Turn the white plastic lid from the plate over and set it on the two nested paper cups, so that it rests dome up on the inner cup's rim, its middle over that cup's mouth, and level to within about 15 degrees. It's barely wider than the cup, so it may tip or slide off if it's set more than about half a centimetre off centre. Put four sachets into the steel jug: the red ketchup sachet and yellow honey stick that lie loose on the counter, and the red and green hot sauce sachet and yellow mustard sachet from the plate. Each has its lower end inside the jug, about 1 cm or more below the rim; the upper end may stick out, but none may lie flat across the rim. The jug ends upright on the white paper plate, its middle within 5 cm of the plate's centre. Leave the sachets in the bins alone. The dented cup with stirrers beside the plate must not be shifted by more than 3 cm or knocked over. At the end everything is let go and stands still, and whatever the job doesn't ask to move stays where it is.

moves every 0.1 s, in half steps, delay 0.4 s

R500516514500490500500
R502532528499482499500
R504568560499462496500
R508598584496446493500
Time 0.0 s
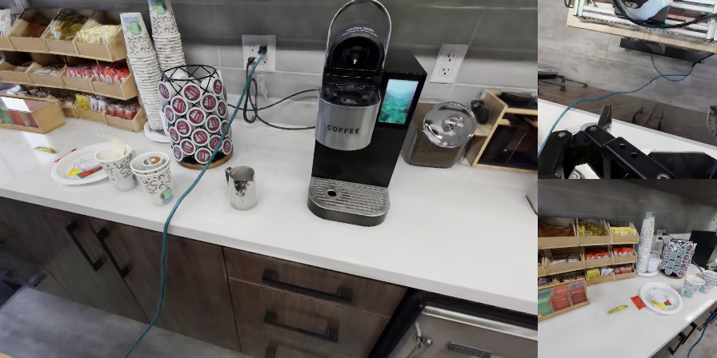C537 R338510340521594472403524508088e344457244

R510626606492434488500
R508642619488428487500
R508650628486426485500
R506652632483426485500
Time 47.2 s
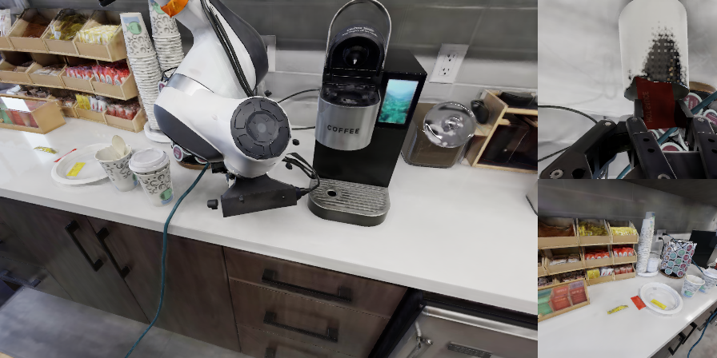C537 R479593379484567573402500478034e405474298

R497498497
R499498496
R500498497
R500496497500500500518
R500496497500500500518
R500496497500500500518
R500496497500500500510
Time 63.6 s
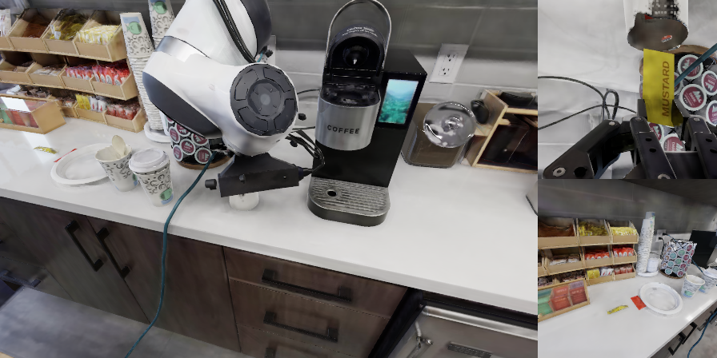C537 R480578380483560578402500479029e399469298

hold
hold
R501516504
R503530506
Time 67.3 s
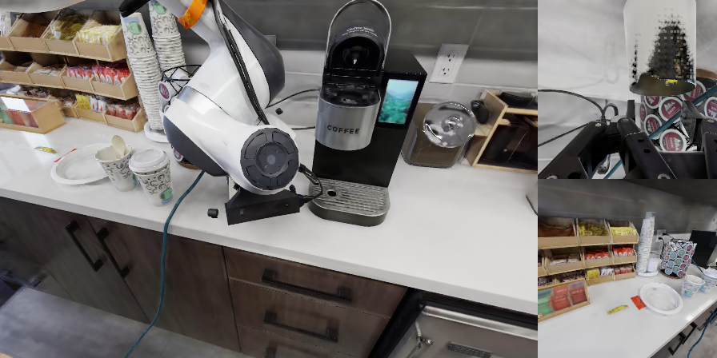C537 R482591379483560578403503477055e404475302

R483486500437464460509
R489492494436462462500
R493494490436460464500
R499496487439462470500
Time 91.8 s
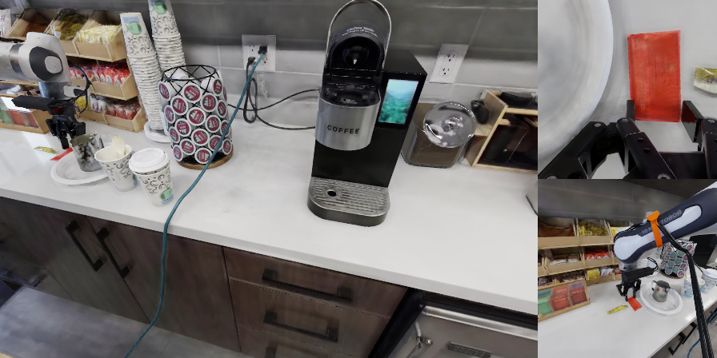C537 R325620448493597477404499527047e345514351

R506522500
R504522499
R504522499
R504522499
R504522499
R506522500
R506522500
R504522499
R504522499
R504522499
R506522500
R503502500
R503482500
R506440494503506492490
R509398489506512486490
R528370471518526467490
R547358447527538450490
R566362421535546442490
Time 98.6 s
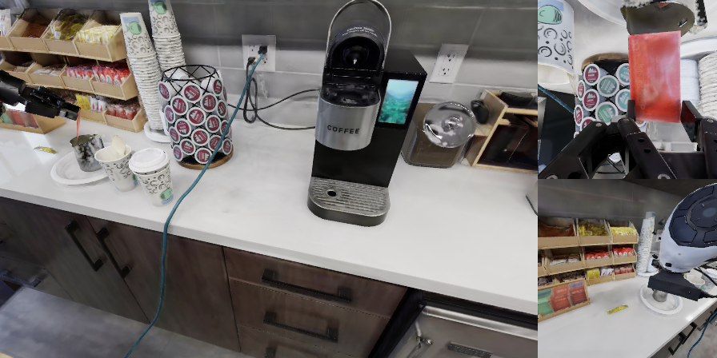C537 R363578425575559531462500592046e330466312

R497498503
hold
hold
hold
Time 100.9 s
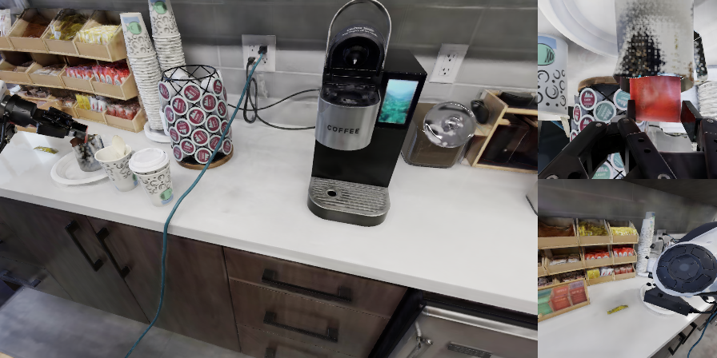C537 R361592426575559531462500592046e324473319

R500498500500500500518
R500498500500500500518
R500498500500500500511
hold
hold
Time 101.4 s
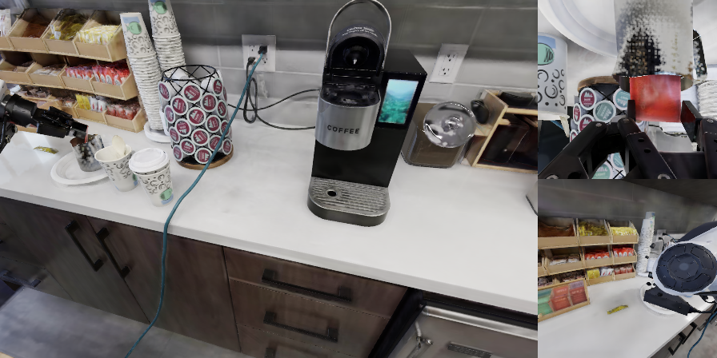C537 R362592426575559531462500592053e324473319

hold
hold
hold
hold
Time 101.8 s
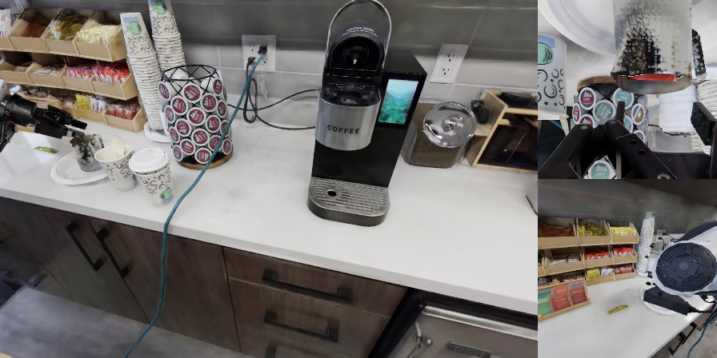C537 R361592426575559531462500592064e325473318

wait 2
R500478497
R500458497
R480446505502504520481
R463438510505508537481
R434456518505514561484
R412480523506518579495
R397510528505524586500
R390532532505526589500
R383554537501528588500
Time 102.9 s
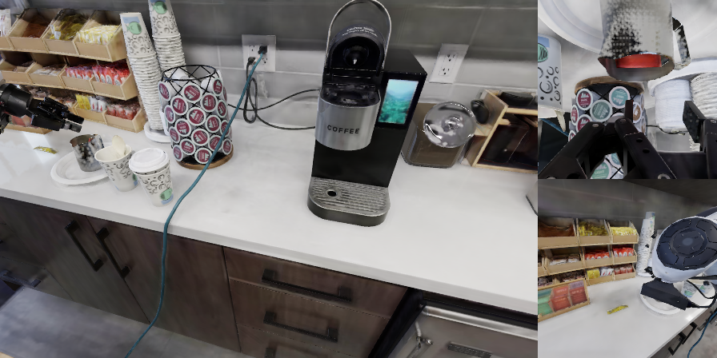C537 R357586429567567531466491594045e329470317

R379568541498530588500
R380576545493530586500
R381584552491532583500
R390584552488530580500
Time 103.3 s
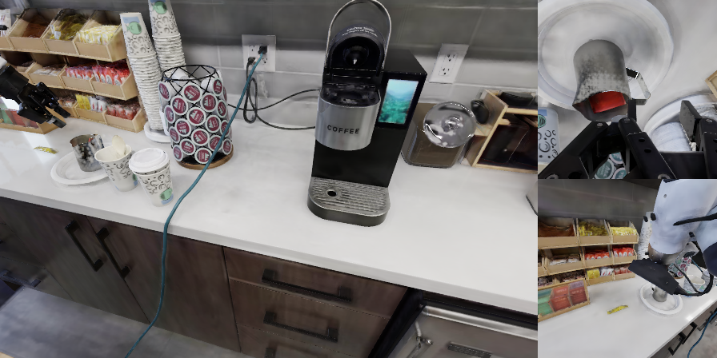C537 R341588433533591527487477596045e336468318

R395582552485530577500
R410572547484526567500
R422564543484522559500
R438550531486516543500
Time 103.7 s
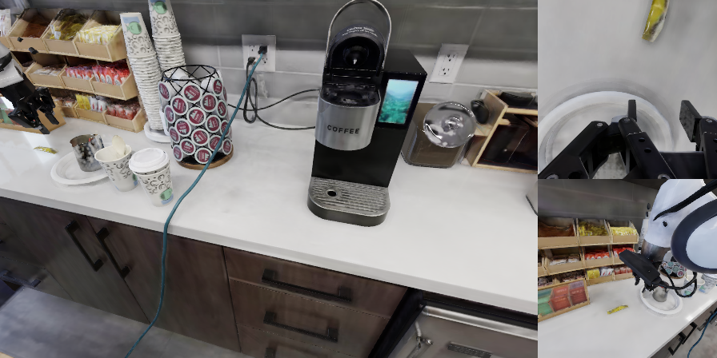C537 R323597438494598520514481597045e343473325

R447538523488510534500
R459526512491506522500
R469516505493502515500
R476510501494500511500
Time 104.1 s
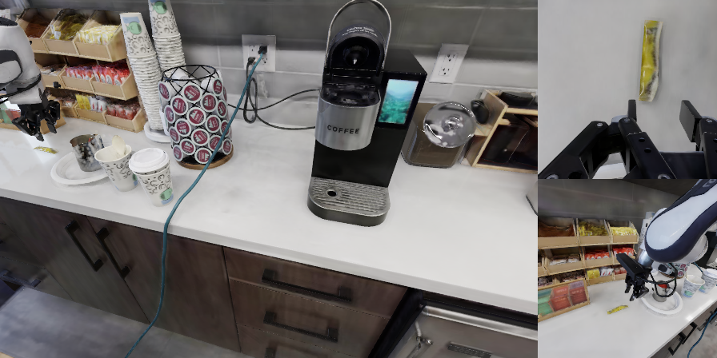C537 R313606444467593517530493595045e349481334

R480508497494498508500
R483510494496498507500
R486512494496498507500
R485512493494498506500
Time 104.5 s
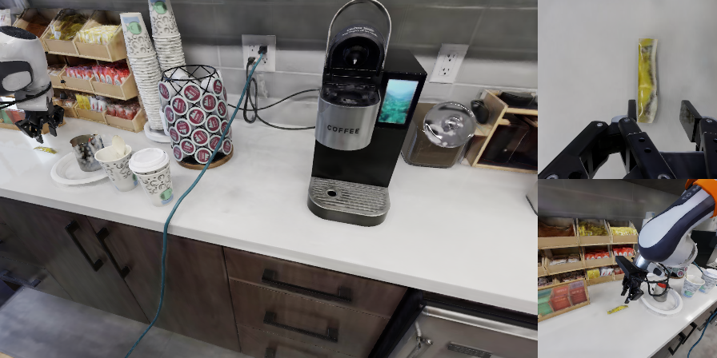C537 R310607446461591517533497594045e351485338

R486512494494498506500
R486512494494498506500
R486512494496500504500
R486514494496500504500
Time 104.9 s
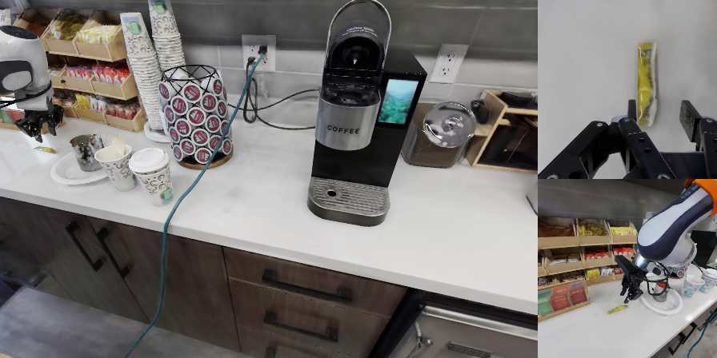C537 R310607446461590516533497594045e351485338

R487514493496500504500
R487514493496500504500
R487514493496500504500
R487514493496500504500
R487514493496500504500
R487512493496498504500
R489508497
R493502501
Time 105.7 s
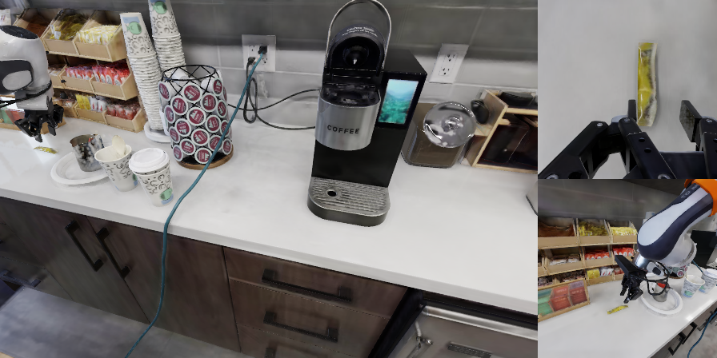C537 R310607446460590516533498594045e351485338

R494500503
R496498501
R496498501
hold
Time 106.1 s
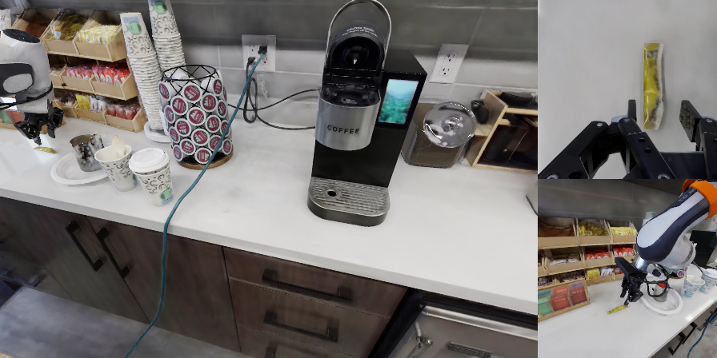C537 R309609445459590515533500594045e351486338

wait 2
R500518500500504500500
R503534500500508500500
R504548502500508500500
R507554504501506499500
R504546507503504497500
R504534510
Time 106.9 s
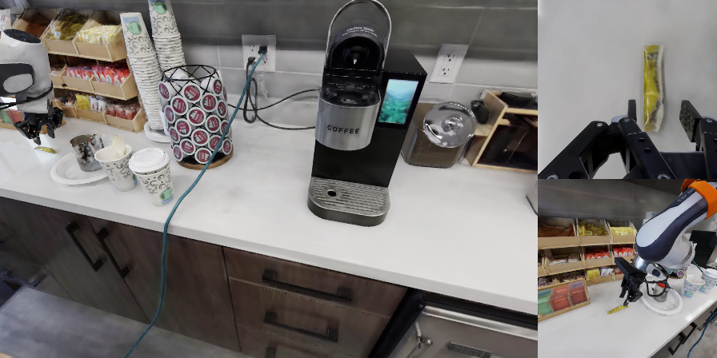C537 R308610445458590514534501594045e351487339

R503522511
R501516510
R501514510
R501516510
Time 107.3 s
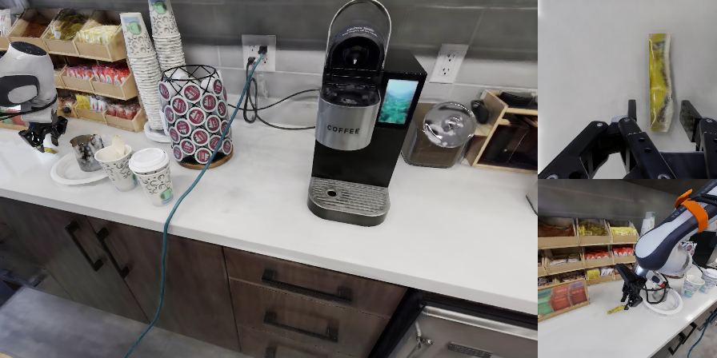C537 R309617444459590514535502593045e351490341

R501516510
R501518510
R501516507
R503516506
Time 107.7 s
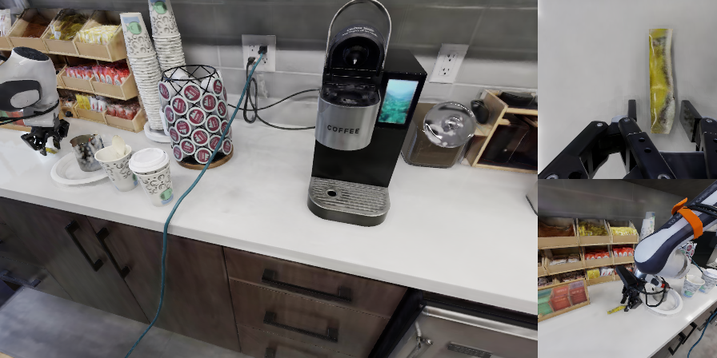C537 R309619444459590514536502593045e351491342

R503516506504502499460
R503516506504502499460
R503516503501502499460
R500518497501502499469
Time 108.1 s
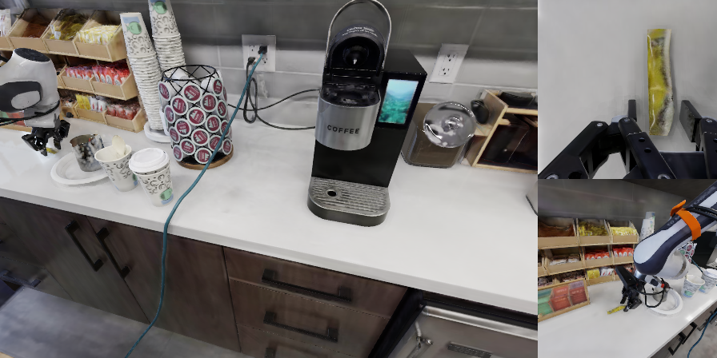C537 R309619445458590514536502593045e351492342

R500520494501502499479
R500520494500502497480
R500520494500502497480
R500520494500502497480
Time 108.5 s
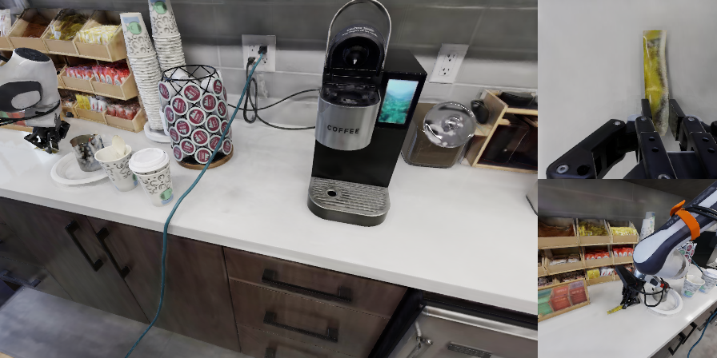C537 R309619446458590516536500593020e351492342

R500520494
R500520494
R500520494
R500520494
R500520494
R500520494
R500520494
R500520494
R500520494
R500520494
R500520494
R500520494
R500500494
R500482497
R507442493502498490490
R517404492506496483490
R544376477511486459490
R568364458514480440490
R588368433515474425490
R598376418513474421490
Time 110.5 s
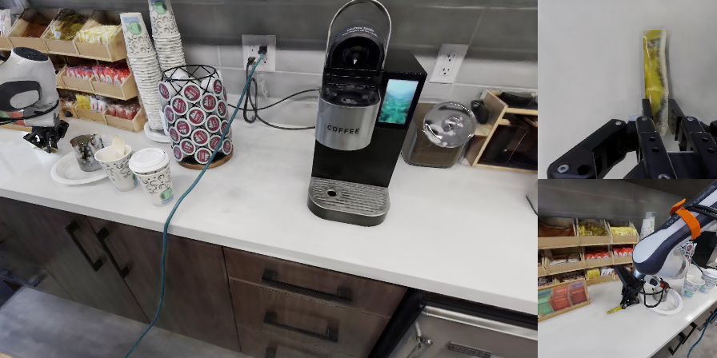C537 R309616447460590517535498594020e349489340

R611384408509474420490
R619392404506474420490
R623396406504474419490
R620398408501474422490
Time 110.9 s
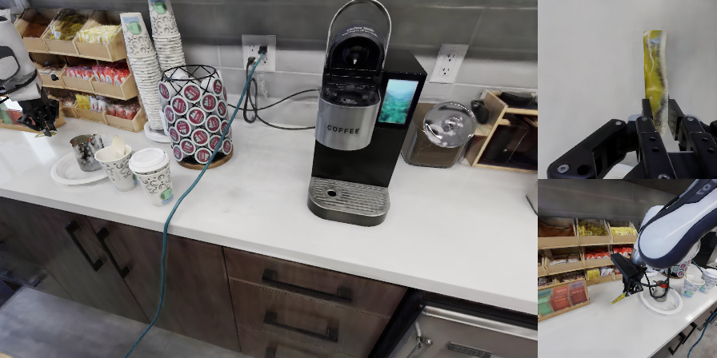C537 R318599446489597522517480597020e342478331

R614406411498474422490
R608412417496474424490
R592430426495478428490
R581444434492480433490
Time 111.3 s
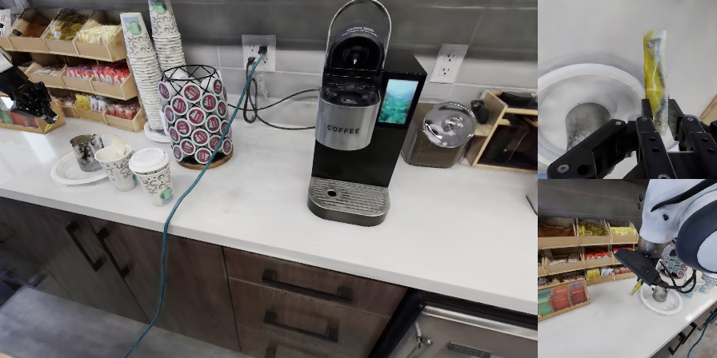C537 R335585436528592526491475596020e336468318

R561464448492484442490
R548478460491486450490
R532488473495490463490
R525494482498492472490
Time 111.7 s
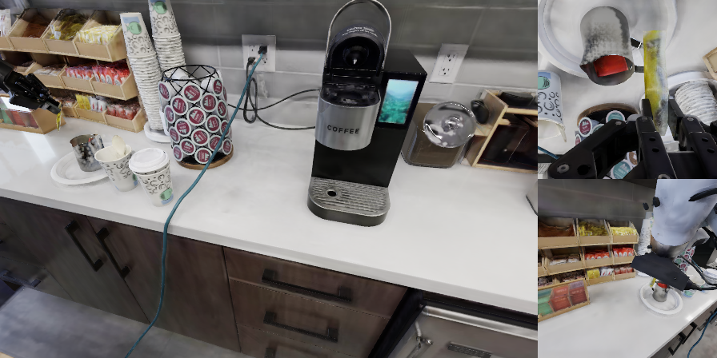C537 R350574427562573529469489594020e335463310

R517496489499496482490
R514496492500498489490
R511494495502498493490
R511492497503498494490
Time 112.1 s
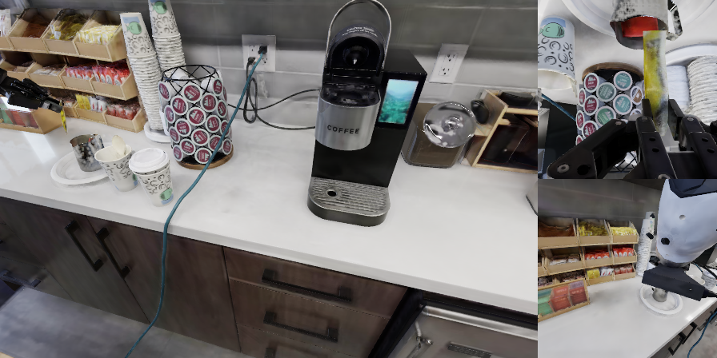C537 R354572423573562530463499593020e333463309

R511490497504498496490
R511492497
R509492497
R507492496
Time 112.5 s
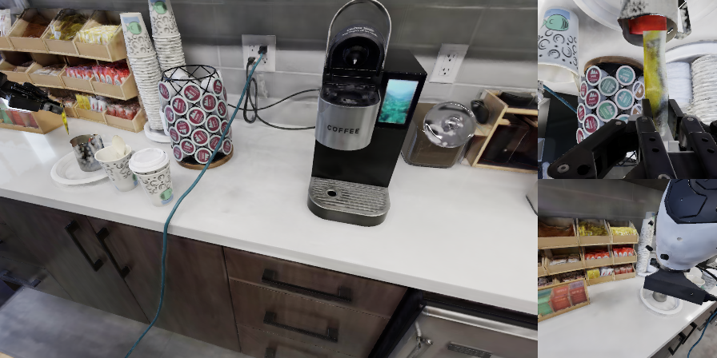C537 R354573423574561529462501593020e332464309

R507492496
R507492496
R507492496
R507492496
R507494493
R506496492
R503498492
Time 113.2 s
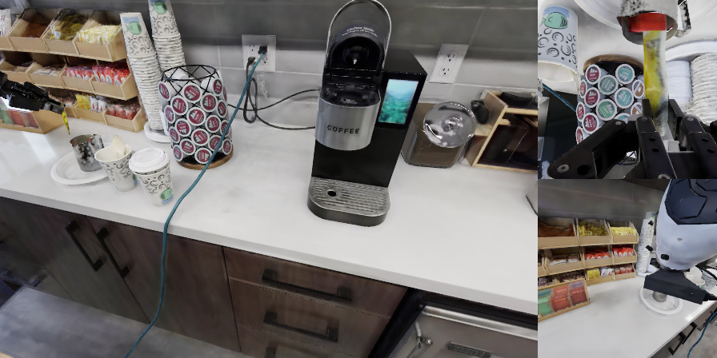C537 R355572423574560530462500592020e332464309

R502496493
R500496494
R502496496
R507508502
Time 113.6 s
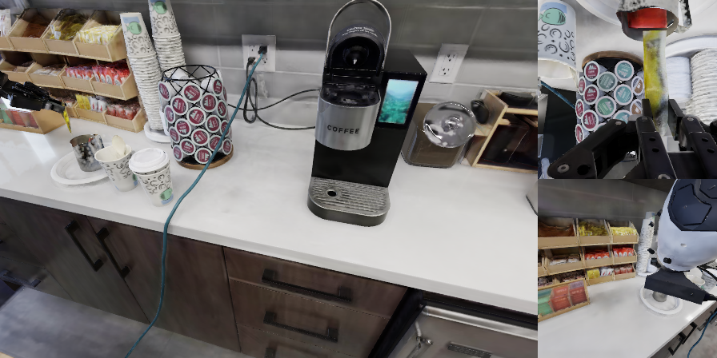C537 R356572423575559531462500592020e332464309

R515520507
R514532509
R510544510
R503556509
R498562507
R494568506
R493574504
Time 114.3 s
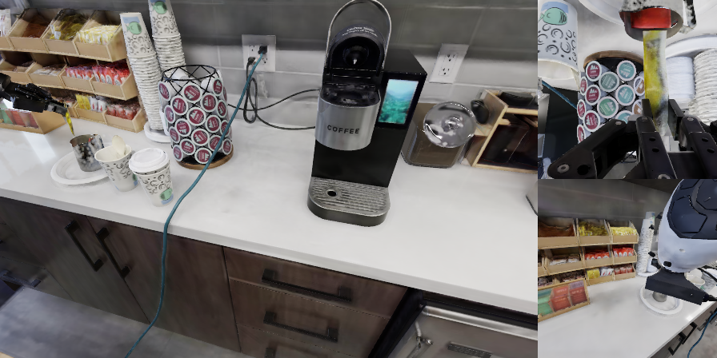C537 R357576423576558530463500593020e330465311

R493568504
R491562505
R493544507
R493526510
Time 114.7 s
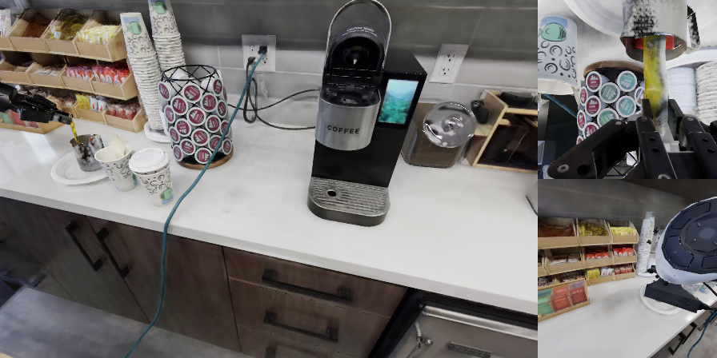C537 R357583422576558530463500593020e328468313

R495514513
R494508514
R494508514
R494508514
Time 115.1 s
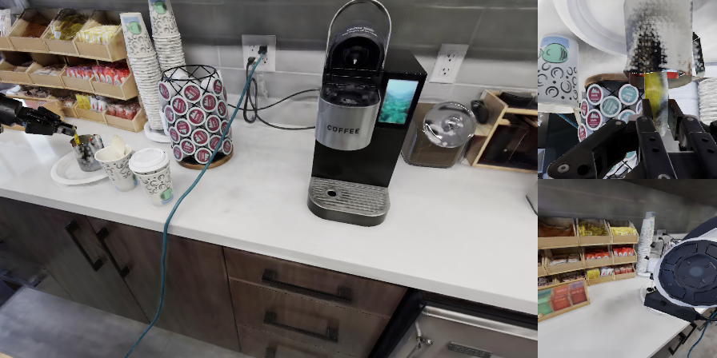C537 R356590421576557530463501593020e325471316

R494508514
R497506511
R500504508
R500504506
R498504504
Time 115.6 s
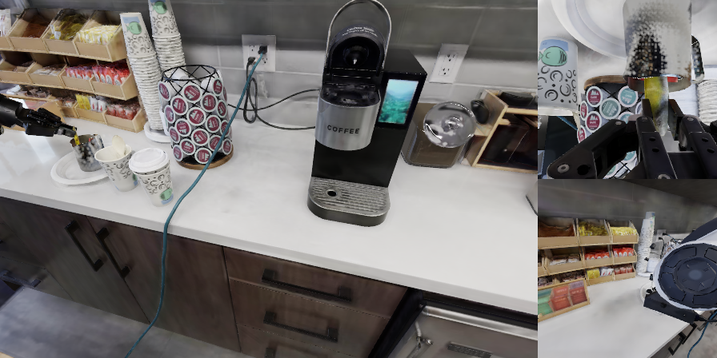C537 R356590422575558531462500593020e325471316

R499504501
hold
hold
hold
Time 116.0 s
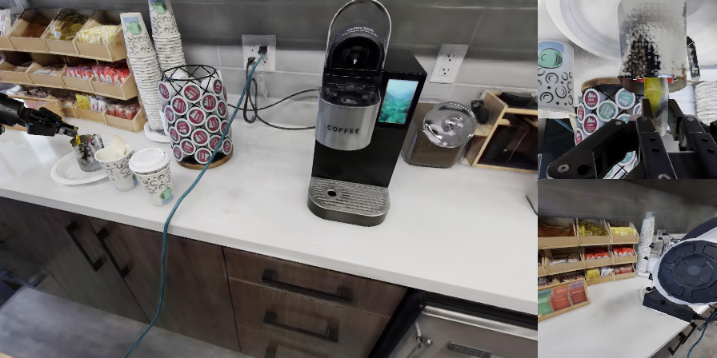C537 R356590423575559531462500592020e325471317

hold
R499502501499500499516
R499502501500500500516
R500500503500500500516
R501500501500500500508
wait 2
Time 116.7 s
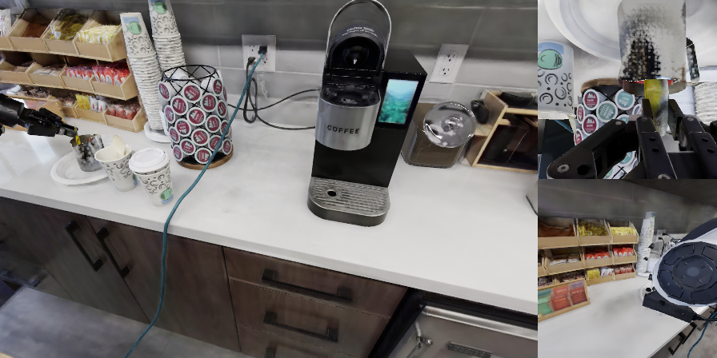C537 R356591423575559531462500592029e325471317

hold
hold
hold
hold
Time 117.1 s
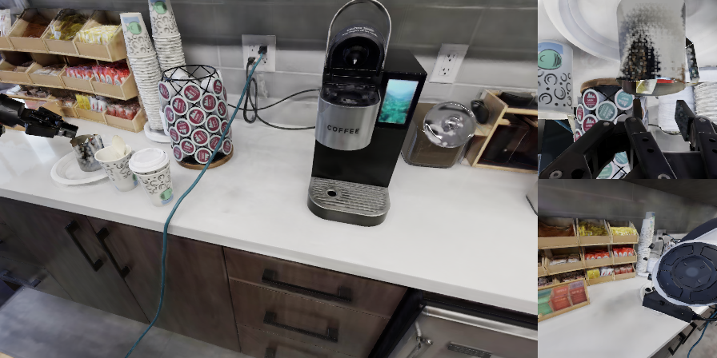C537 R356591423575559531462500592036e326471317

hold
R500482500
R500464500
R493440496495500510540
R486418488490500518540
R475406477481502538540
R464402465473502553539
R460408461473500559529
R457416461474498560520
R460434461476496553510
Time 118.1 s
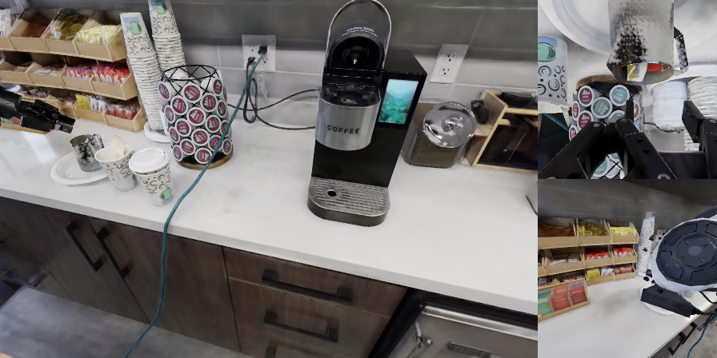C537 R354584425571564530462499592059e330468314

R461450462479496548500
R467468465484496535500
R473478468487498527500
R480490473488498517500
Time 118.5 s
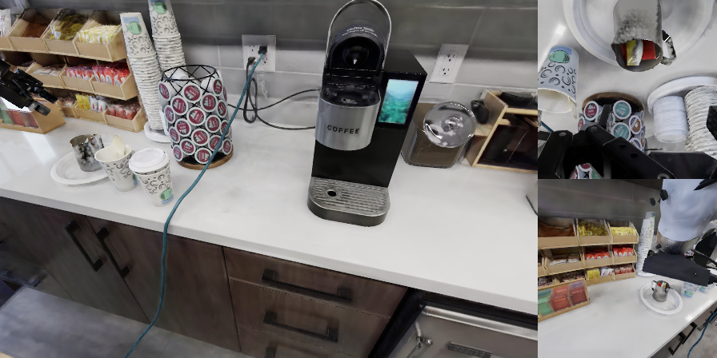C537 R349571423550584521463499593088e340460307

R484496474491498511500
R488498476493498507500
R489498477494500506500
R491498479494500506500
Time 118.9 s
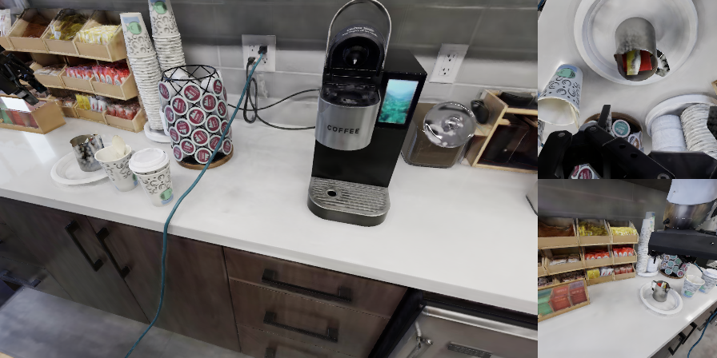C537 R346566421537591517462498593088e344458303

R492498477494500506500
R492498477494500506500
R492498477494500506500
R492498477494500506500
R492498477494500506500
R493498479493500504500
R496498482494500503500
R498498486
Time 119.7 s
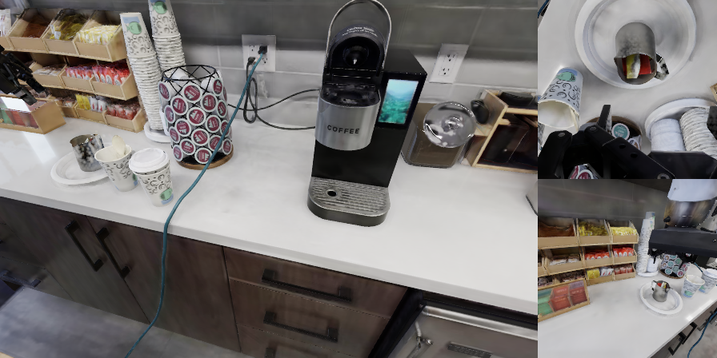C537 R345566421536592517462498592088e345458302

R500500489
R499502490
R500502492
R500502492
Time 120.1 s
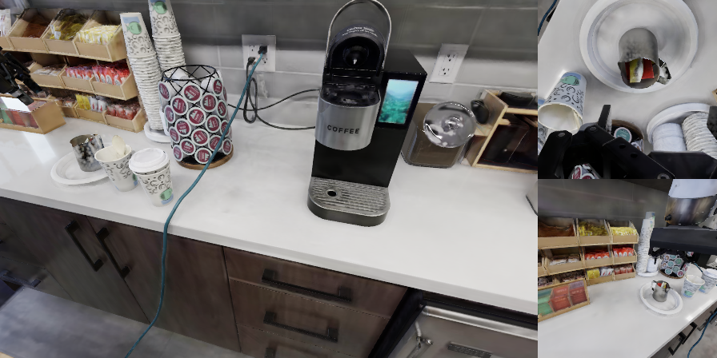C537 R344566419535592515462499593088e345457302

R500502492
R500502492
R500502492
R500500492
R500500494
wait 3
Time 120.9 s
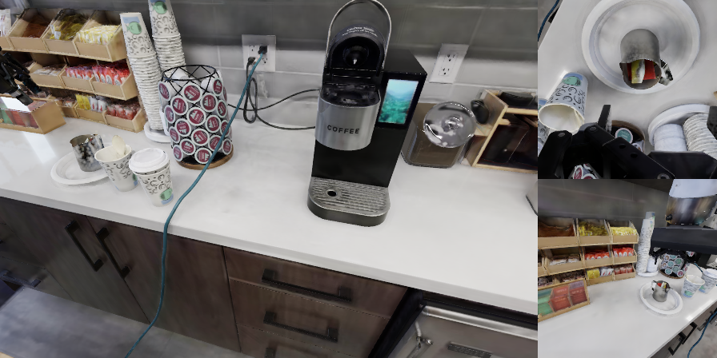C537 R345566419535593514462500593088e345457302

hold
hold
hold
hold
